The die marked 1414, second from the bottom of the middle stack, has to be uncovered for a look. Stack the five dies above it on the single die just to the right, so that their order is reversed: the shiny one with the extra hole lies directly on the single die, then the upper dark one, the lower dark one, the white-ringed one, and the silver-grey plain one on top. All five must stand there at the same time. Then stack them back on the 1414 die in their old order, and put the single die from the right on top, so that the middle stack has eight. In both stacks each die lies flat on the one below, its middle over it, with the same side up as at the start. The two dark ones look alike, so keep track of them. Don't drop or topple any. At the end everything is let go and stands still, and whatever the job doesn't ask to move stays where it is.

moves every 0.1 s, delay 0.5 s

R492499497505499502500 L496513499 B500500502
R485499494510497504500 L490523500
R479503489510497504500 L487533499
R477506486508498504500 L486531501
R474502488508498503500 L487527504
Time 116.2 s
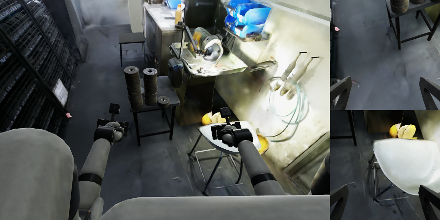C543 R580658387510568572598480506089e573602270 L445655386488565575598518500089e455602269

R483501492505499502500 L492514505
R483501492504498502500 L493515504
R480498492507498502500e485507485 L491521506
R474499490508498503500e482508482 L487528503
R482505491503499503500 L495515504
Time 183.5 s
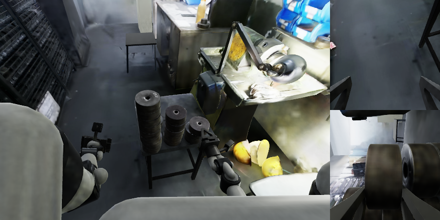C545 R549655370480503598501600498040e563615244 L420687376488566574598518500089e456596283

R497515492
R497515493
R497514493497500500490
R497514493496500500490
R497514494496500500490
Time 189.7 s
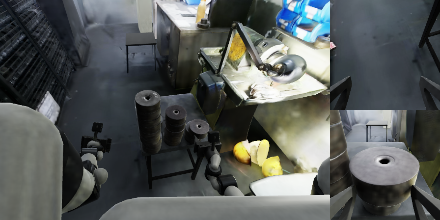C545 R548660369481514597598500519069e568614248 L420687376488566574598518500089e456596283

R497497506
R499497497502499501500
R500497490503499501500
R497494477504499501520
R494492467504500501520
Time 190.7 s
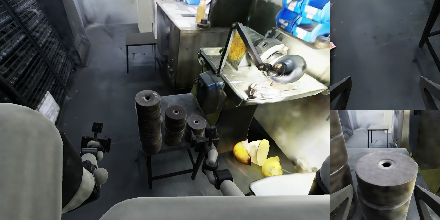C545 R546657372480509598598500520083e566614251 L420687376488566574598518500089e456596283

R462474493503501502500
R470479495503502501500
R485487498e480502493
R495496499e484502493
R501503499
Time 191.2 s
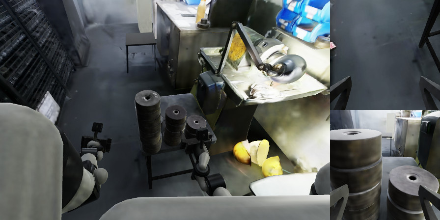C545 R531646365479504598598499521088e562615241 L420687376488566574598518500089e456596283

R501503499
R501503499
R500503498
R500502499
hold
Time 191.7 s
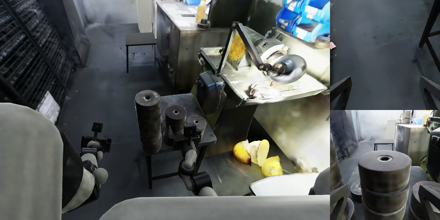C545 R520637363480499598598500520088e554616238 L420687376488566574598518500089e456596283

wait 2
R498500510
R496500520
R496499527
R497495529e480499523
R497495523e480499517
R496497516
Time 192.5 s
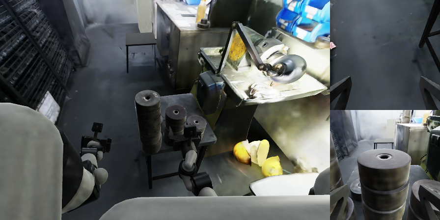C545 R520638363480500598598500520088e554616238 L420687376488566574598518500089e456596283

R497499509e502499510 Le501501500
R497497506
R501496506
R501497505
R501497504
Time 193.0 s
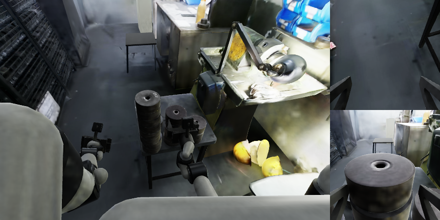C545 R519639373481501598598500519088e548616246 L420687376488566574598518500089e456596283

R501498503501500500483
R502498503501500500483
R501498503501500501484
R500497503501500501484
R501497497500500500484
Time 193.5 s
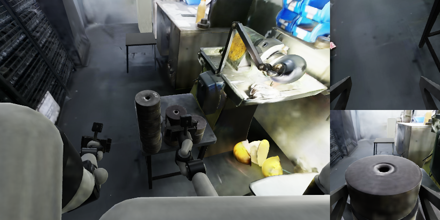C545 R518639376480501598598500520089e548615249 L420687376488566574598518500089e456596283

R503498491
R505499484e496503480
R504498487e500502486 Le501501500
R501498485
R501500490e507501492 Le501501500
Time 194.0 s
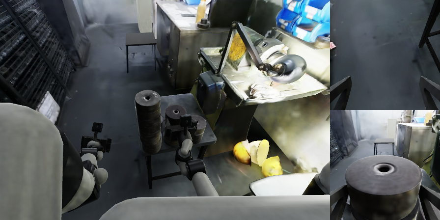C545 R518639376479500598598500521089e548615249 L420687376488566574598518500089e456596283

R502497488
R502498485
R502496486
R501496490
R500498494501501500514
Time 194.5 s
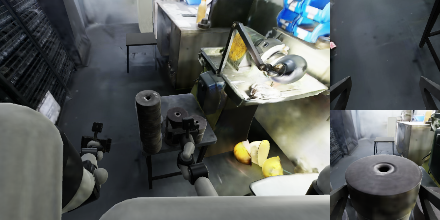C545 R519639371480502598598500520088e549616244 L420687376488566574598518500089e456596283

R500497496
R500496498e503500499 Le501501500
R502500492
R502505486
R503504486
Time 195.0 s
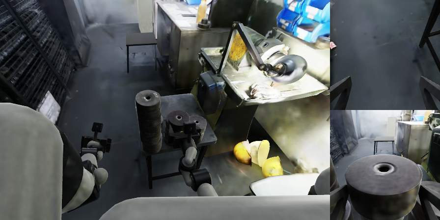C545 R521639367480502598598500520088e551616239 L420687376488566574598518500089e456596283

R501507489
R501505490499500504500
R501502490499500507500
R500504492499499504500e501500493 Le501501500
R499506492498499504500
